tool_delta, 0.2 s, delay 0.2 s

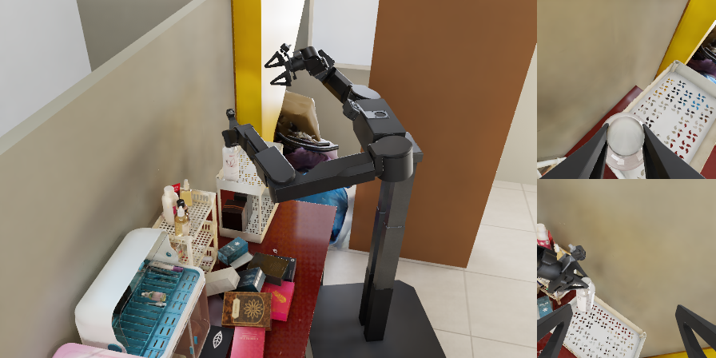R 7 748 1814, -93 36 -11, -22 -29 93, 99. L -152 978 1704, -36 59 72, 89 -1 45, 31. Camera 1459, 0 56 83, 100 0 0

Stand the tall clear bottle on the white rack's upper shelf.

L508508498499502502489
